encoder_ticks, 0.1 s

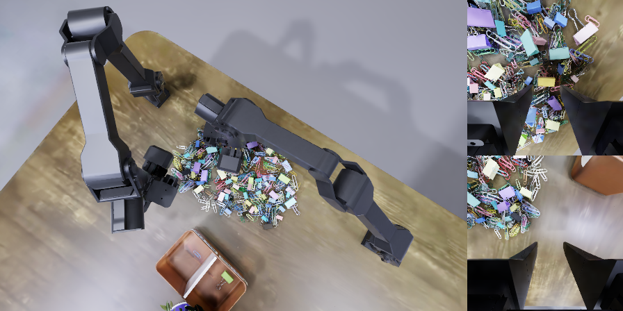R joints -45 96 74 -65 1 -58, 232 -194 110, 5 2 -100, 98 18 6, 42. L joints -2 143 130 -75 0 -20, -1 -93 47, 0 -4 -100, -94 -35 2, 42. Camera 152 7 772, -17 -11 -98, -57 82 0
1541,3139,2893,1308,2060,1390,42,2026,3675,3533,1195,2050,1815,42

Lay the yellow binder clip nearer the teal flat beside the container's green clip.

1537,3139,2899,1320,2060,1400,42,2027,3695,3522,1217,2050,1814,42
